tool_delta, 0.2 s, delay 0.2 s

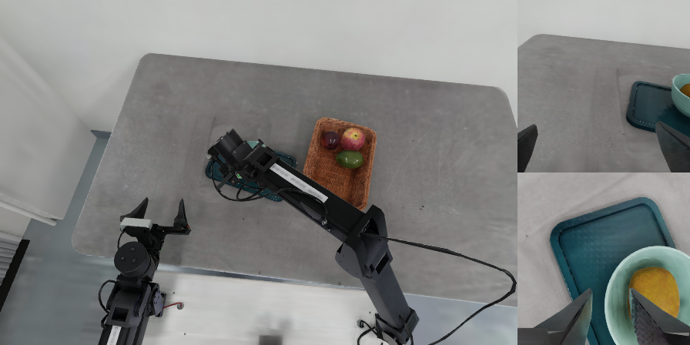R -55 737 353, -24 87 44, 67 -18 72, 28. L -235 712 229, 8 22 97, 99 -9 -6, 91. Camera 839, 2 91 41, 100 -2 0

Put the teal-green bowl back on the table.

R502500491500499500501 L500500500
